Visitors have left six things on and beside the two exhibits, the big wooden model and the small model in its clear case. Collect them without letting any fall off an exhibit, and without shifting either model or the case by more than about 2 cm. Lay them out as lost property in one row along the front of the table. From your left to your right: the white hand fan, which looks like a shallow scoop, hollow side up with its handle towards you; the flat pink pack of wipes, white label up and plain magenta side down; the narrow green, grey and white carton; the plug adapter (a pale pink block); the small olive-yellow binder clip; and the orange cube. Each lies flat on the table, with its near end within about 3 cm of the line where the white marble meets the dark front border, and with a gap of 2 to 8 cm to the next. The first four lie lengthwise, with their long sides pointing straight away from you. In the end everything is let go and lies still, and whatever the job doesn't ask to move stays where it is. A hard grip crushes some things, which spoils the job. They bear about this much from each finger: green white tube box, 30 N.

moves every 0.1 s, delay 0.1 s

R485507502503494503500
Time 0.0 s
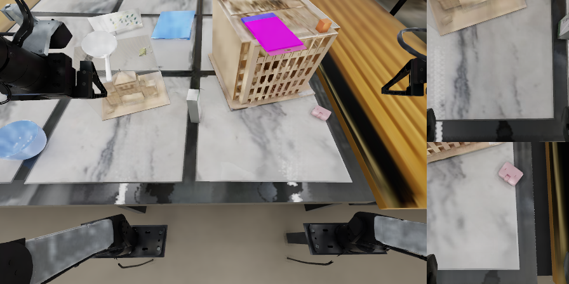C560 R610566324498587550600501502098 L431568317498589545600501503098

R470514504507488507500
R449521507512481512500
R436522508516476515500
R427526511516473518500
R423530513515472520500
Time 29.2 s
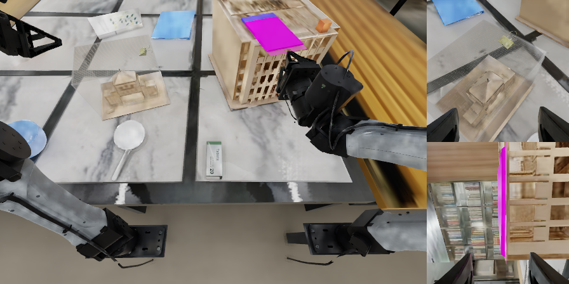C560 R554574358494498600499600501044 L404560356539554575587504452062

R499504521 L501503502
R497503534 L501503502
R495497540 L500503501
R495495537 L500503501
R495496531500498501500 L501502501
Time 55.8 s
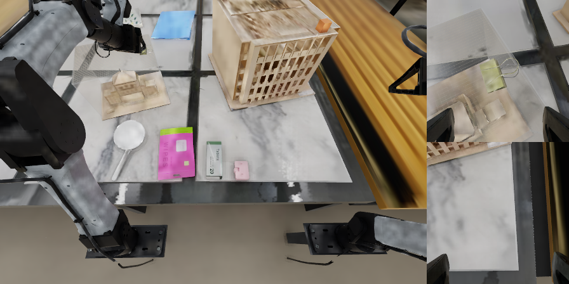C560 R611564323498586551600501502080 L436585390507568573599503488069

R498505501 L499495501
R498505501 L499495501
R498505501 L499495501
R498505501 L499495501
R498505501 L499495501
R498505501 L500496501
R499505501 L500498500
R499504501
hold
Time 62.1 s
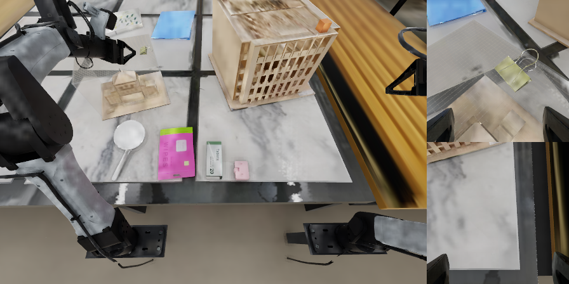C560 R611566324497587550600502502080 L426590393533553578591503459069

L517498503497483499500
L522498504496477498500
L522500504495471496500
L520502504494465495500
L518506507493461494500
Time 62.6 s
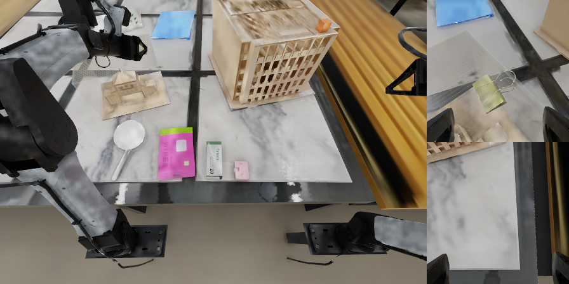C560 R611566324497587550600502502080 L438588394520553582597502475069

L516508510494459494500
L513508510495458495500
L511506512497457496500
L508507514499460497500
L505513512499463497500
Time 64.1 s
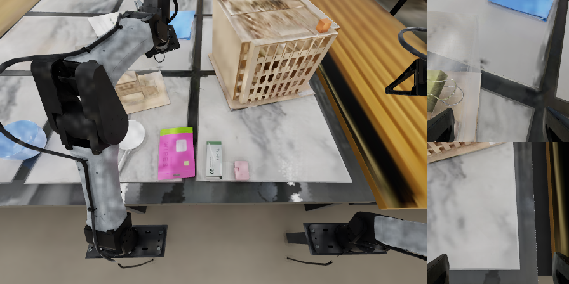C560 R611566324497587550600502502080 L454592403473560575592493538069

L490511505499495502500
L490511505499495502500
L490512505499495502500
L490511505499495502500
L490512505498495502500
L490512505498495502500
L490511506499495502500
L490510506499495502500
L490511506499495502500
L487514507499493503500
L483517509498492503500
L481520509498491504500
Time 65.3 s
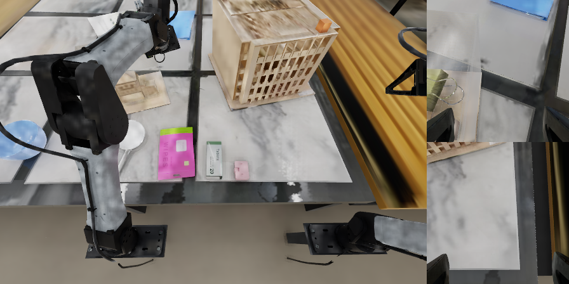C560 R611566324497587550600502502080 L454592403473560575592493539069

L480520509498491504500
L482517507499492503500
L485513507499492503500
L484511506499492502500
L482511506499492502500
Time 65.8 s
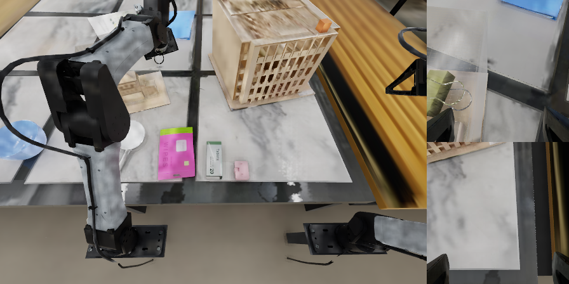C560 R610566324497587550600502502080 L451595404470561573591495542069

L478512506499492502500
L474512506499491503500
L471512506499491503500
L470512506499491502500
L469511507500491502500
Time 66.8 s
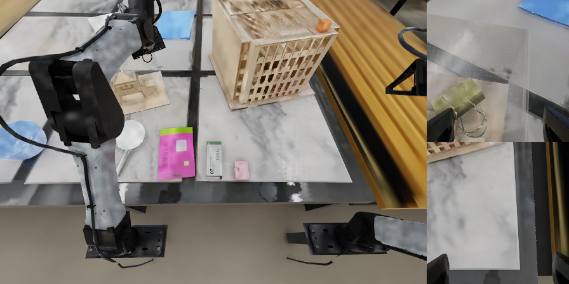C560 R610566324497587550600502502080 L438595405463560571587495550069

L483511508500493502500
L486512505499494502500
L490502496498498502500
L493491488497502502500
L491487482495505503500
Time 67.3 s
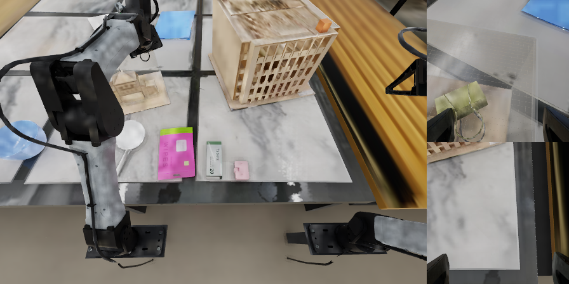C560 R610566324497587550600502502080 L436595406462560571586494551069

L490480478494508504500
L491478478495508504500
L492484479495508505500
L497493483495507504500
L500499487495507504500
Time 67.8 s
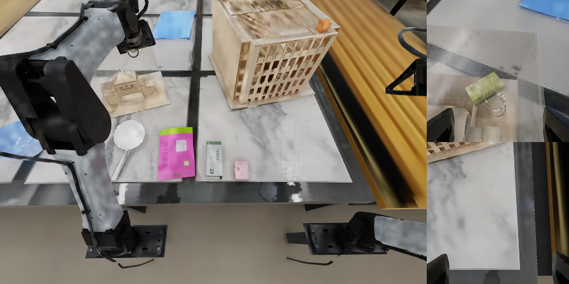C560 R610566324497587550600502502080 L434587398467562571591500542069

L500502492496504503500
L498503494497502502500
L496502496
L495502496
L495500496
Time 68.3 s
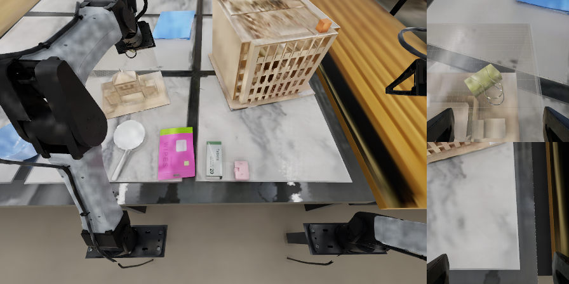C560 R610566324497587550600502502080 L436587397471564571593502536069

L494500496
L494500497
L494500497
L494500496
L494500497
L494500497
L494500497
L494500497
L496512501499492503500
L498524507500487505500
L497517511505479507500
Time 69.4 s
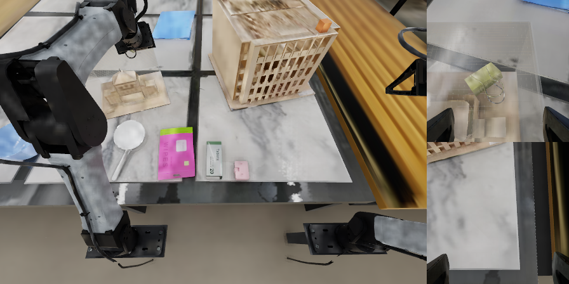C560 R610566324497587550600502502080 L435587397468563571592503539069

L497513515509473508500
L496517514509467509500
L491514513512463510500
L484514511512465510500
L481516510512468510500
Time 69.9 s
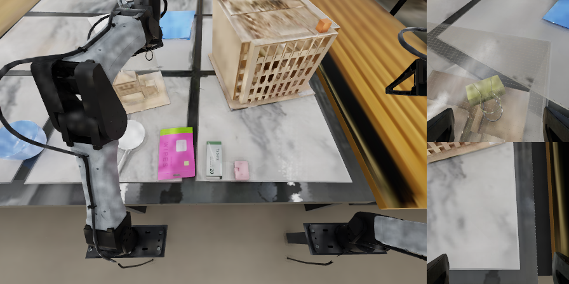C560 R610566324497587550600502502080 L436590401444553564577506563069

L475518512509477507500
L471519515506485504500
L475518514504491503500
L476516512503493502500
L485514507501495502500
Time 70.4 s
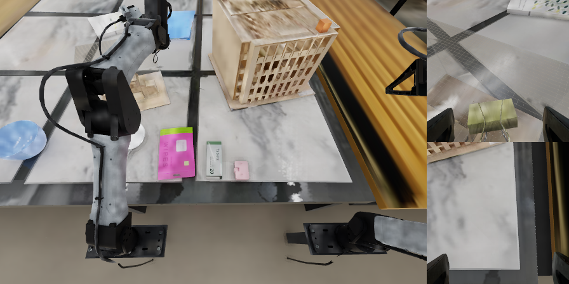C560 R610566324497587550600502502080 L429594406430545555563503577069

L493513506500496502500
L497512505500497502500
L497513505500497502500
L497514504499497502500
L497514504499497502500
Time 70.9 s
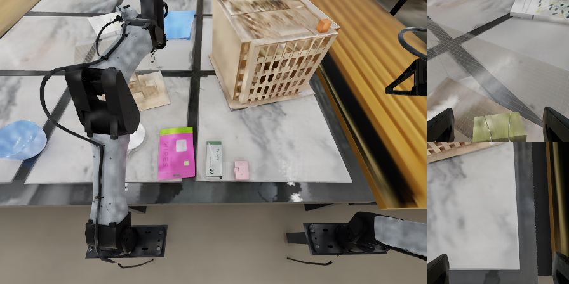C560 R610566324497587550600502502080 L427594407429544555562502578069

L497514504499497502500
L497514503499497502500
L497515503499497502500
L498513502499497502500
L497510502499497502500
L497509502500497502500
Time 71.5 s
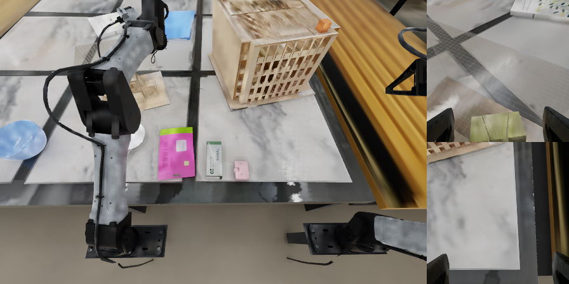C560 R610566324497587550600502502080 L426595407429544555562502579069

L498509501500497502500
L498509501499497502500
L498509501499498502500
L498509501
L498510501
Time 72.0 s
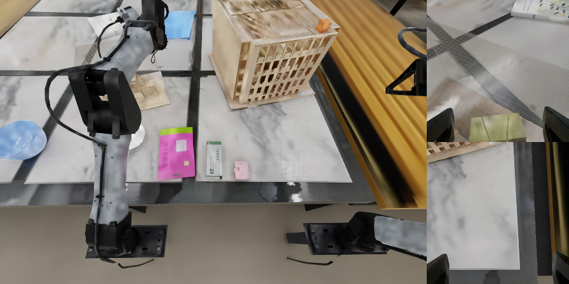C560 R610566324497587550600502502080 L426595407428544554561502579069

L498510500
L498511500499498502500
L498511500499498502500
L498512499498498502500
L498513498497498502500
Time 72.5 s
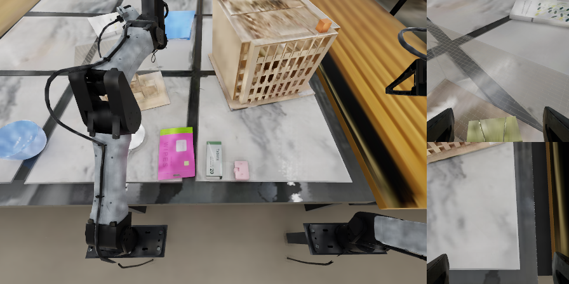C560 R610566324497587550600502502080 L426595408429543555561501579069

L498513498497498502500
L498518499496498502500
L498522499495498502500
L498524500495498502500
L498525500495498502500
L498523500496498502500
L498520500496498502500
L498515499497498502495
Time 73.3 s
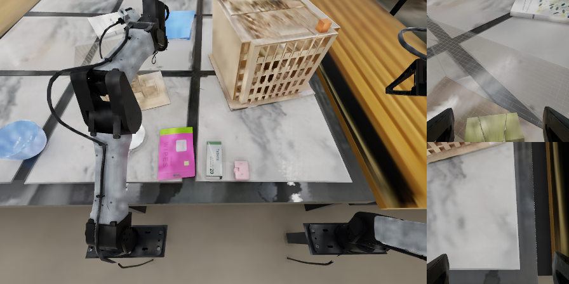C560 R610566324497587550600502502080 L426597408428544555561502579069

L498512499498498502495
L498512499498498502491
L498512499497498502491
L498513499497498502491
L498512499498498502491
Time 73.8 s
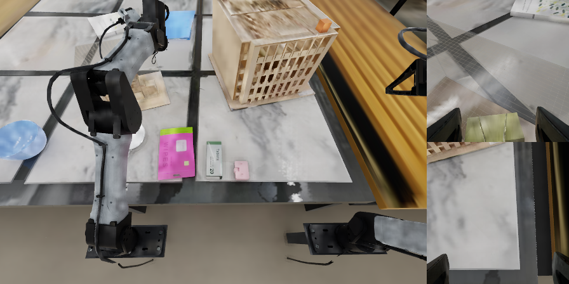C560 R610566324497587550600502502080 L426597408428544554561502579057

L498512499498498501491
L498513499498498502491
L498512499498498502491
L498513499498498502491
L498513499497498502491
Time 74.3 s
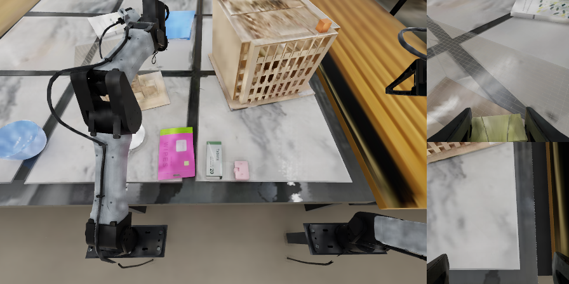C560 R610566324497587550600502502080 L426597408428543555561502579040

L498513499497498502491
L498513499497498502495
L498513499498498502495
L498513499498498501495
L498513499497498502505
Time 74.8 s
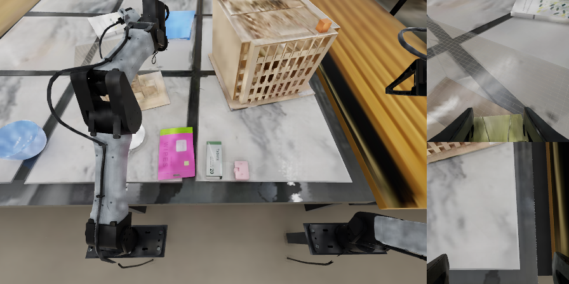C560 R610566324497587550600502502080 L426597408428543554561502579039

L498513499497498502500
L501497495498499501500
L503482492500500500500
L509468486
L516454483503500500500
L538461483504503500500
L560470484506505500500
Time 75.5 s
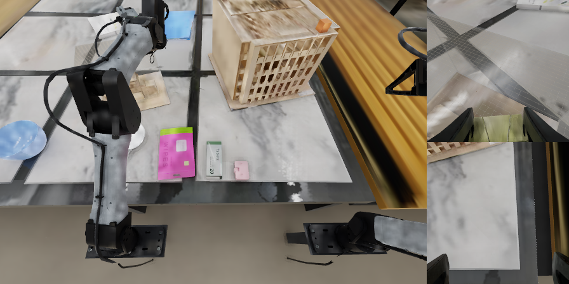C560 R610566324497587550600502502080 L427594404428547551562508578039

L577483483505508500500
L582499483504508500500
L577510481503508500500
L572511478503507499500
L569508473503507499500
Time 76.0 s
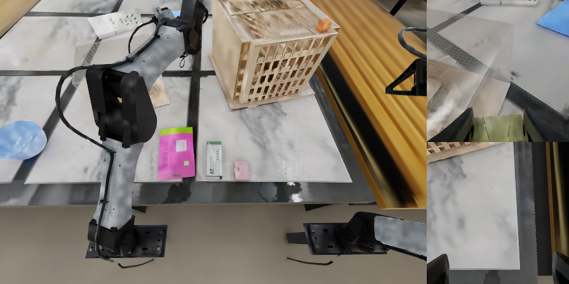C560 R610566324497587550600502502080 L460594399438546563573506568039

L568503470504507499500
L567502466505507499500
L566503463505507499500
L563505459505508499500
L561506457505508499500
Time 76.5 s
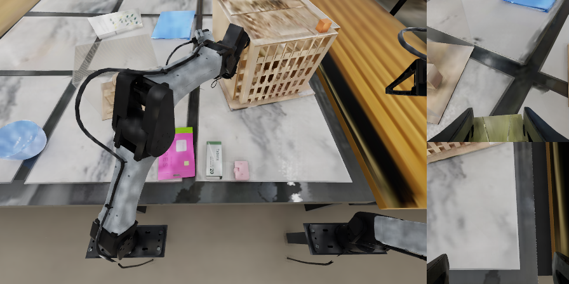C560 R610566324497587550600502502080 L493603386451548573584506553039

L558506452505508499500
L556505450505508499500
L552506446505508499500
L550505444505508499500
L546506441505509499500
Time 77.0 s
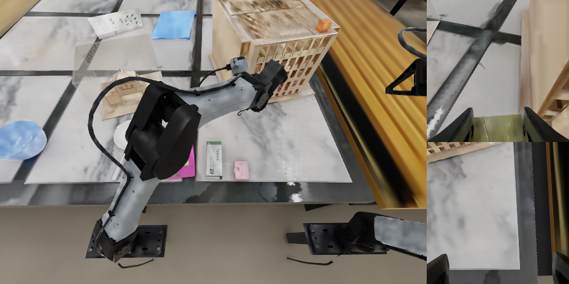C560 R610566324497587550600502502080 L517610368462548579592507539039

L543506439506509498500
L538506436506509498500
L535506434506509498500
L530507432506510498500
L527507431506510498500
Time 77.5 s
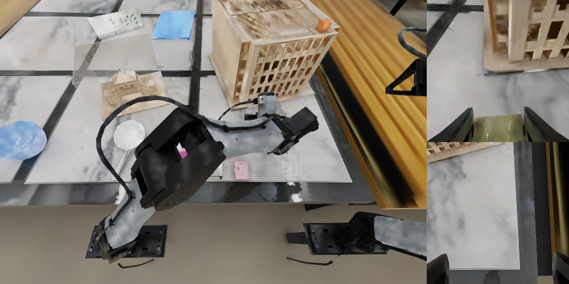C560 R610566324497587550600502502080 L537618342478547586597506521039

L521508429506510498500
L518509429506510497500
L511519431505510498500
L506528435505510498500
L499535457505506499500
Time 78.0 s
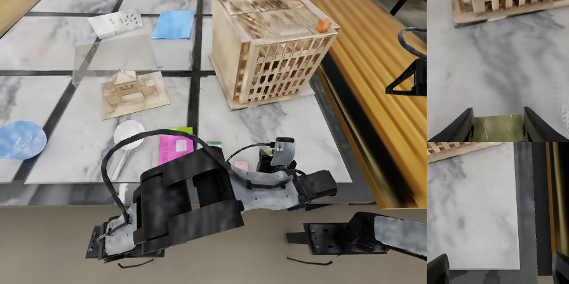C560 R610566324497587550600502502080 L548628312496545589600506502039

L495538476504502500500
L493536492504499501500
L489538499503498503500
L489531499503498504500
L490525499503498504500
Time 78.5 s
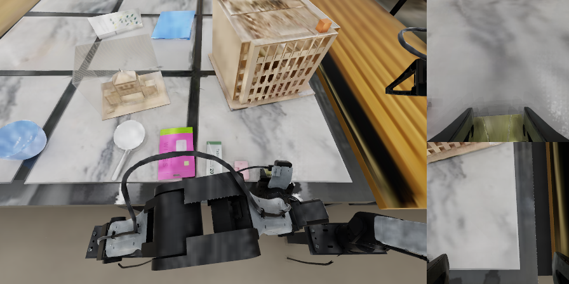C560 R610566324497587550600502502080 L550639303503544590600502496039

L491518499503498503500
L491513499503499503500
L496505501502499501500
L499501504501499500500
L499500504
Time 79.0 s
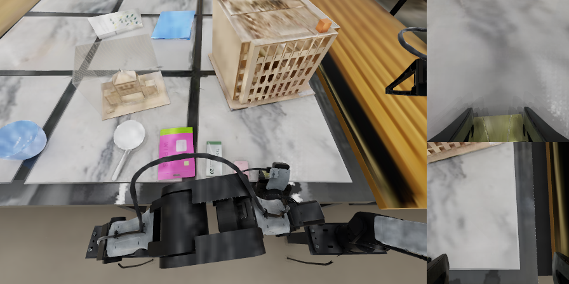C560 R610566324497587550600502502080 L550642303503544590600502496038

L499501504
L499501503
L500501502
hold
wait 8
L500501501501500501526
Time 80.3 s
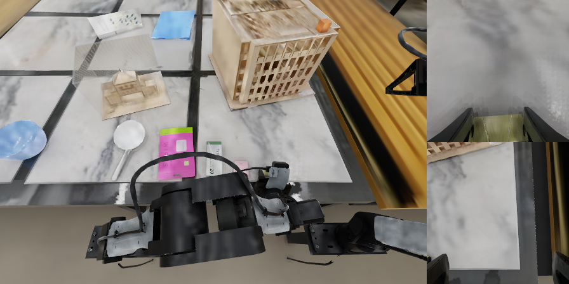C560 R610566324497587550600502502080 L550642304502544590600501497038

L499500501501500501526
L499500500501500501514
hold
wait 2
R496496513504499500495 L502486497501500499500
R492493527507498501495 L505471494502500497500
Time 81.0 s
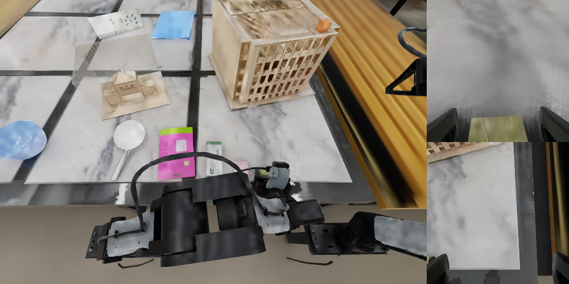C560 R610566324497586550600502502079 L550642304502544590600502497063

R489489545512497501494 L505458489502500496500
R487485556515497502500 L506446485501500494500
R486482563518497503495 L496435498496498493500
R484481566518496503500 L486430512492497494500
R483484566517496503495 L470439530487495497500
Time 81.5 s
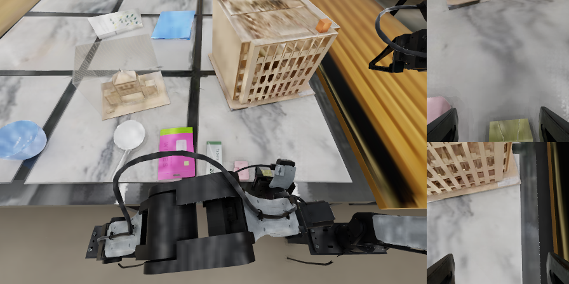C560 R606563345494576565600500509071 L547631303498544590599510498063

R482487567517496503500 L460450543484494499500
R482488566517496503500 L455459547483495501500
R482488566516496503500 L456462545482498501500
R485492559513496503500 L459465541482500501500
R487496552511497502500 L462465539483501501500
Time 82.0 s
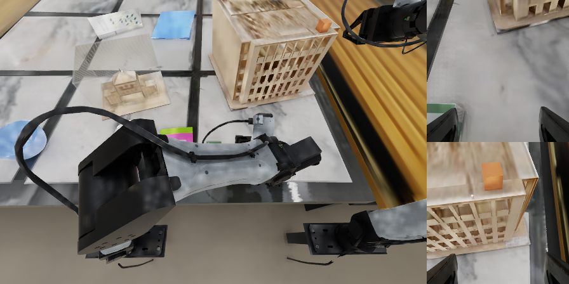C560 R598561374487558580599499516067 L527614323483559579598515510063

R491501540507498502500 L470474530485502501500
R493503531504499502500 L478483523487503501500
R496498519503500502500 L491489509491504500500
R497492511504501501500 L500491500494504498500
R498487506504501501500 L505498493497503498500
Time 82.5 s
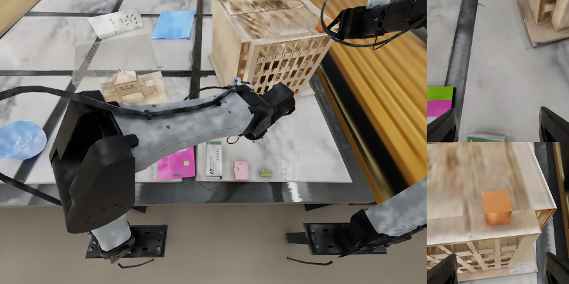C560 R595566388485555582598500518067 L514607336477569569597522511063

R499487505504501501500 L504505491499502499500
R500487504504501501500 L503504492
R500488504504501501500 L501505492
R500489504503501501500 L500505491
R501489504503501501500 L499505491
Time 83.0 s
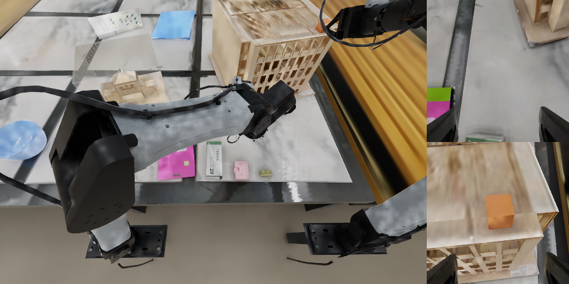C560 R595565388484554583598500519067 L514607336478569569597521510063

R500489503503501501500 L499505491
R500489503503501501500 L499505492
R500489503503501501500 L499505492
R500489503503501501500 L499505491
R501489503503501501500 L499505491
R500491503 L499505491
R500494503 L499505491
R500496502 L500505491
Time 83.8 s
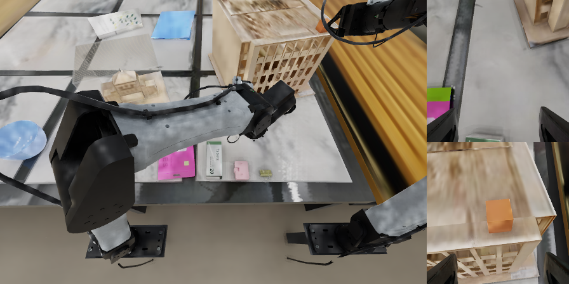C560 R595564388484553583598500518067 L514607336478569569597522510063

R501495502 L500503493
R500496502 L500500496
R500496502 L499499497
R500496502 L500499497
R500496502 L500499497
R500496502 L500499497
R501496502 L500499497
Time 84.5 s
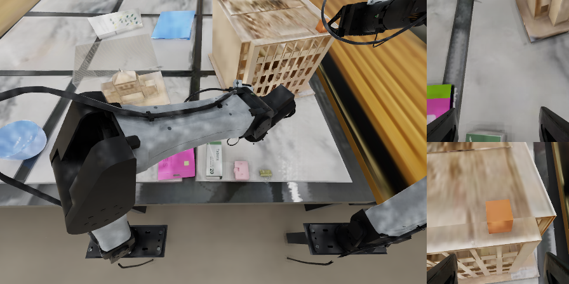C560 R595563388484552584598500518067 L514609335477569568597523509063

R501497502 L500499497
L500499497
L500498498
R500503501 L500497498
R501503501 L500496499
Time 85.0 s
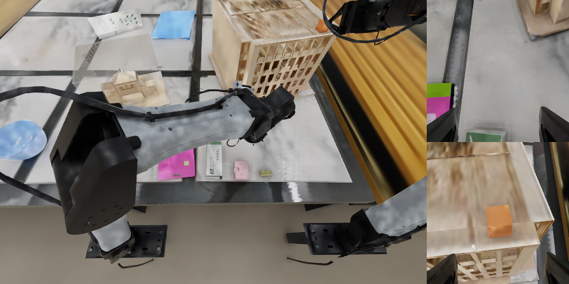C560 R595562389484551584598500518067 L514609334477570568597523508063

R501503501 L500496499
R500503501 L500496499
R500503501 L500496499
R500503501 L500496499
R501503501 L501496499
R501503501 L501496499
R500502501 L501497499
R500502500 L501496500
L501497500
R505508509500496499500 L501497500
R509515518500492498500 L501497500
R505522527500491498495 L501497500
R503526530499491498495 L501496500
R498524527500495498494 L501497500
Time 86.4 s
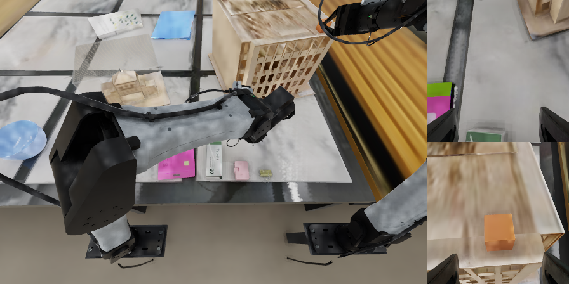C560 R594567396480552583597500524064 L514609334477570568597523509063

R496521523 L501497500
R497516516500500499495 L500497500
R499513513 L500498500
R499510508499500499492 L500497500
R500509504499500499492
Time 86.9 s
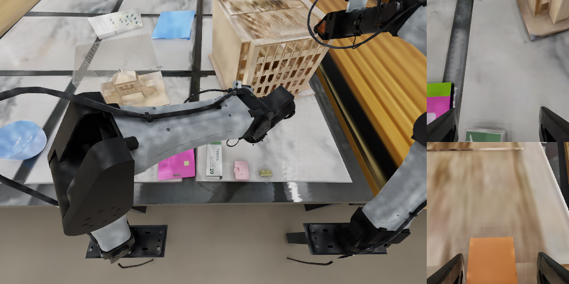C560 R593573404478550583596499526055 L514609334478570568597523509063

R499504501498499500492
R497500500498498501492
R498500499498498501492
R499501499499499500492
R499503498498499500492
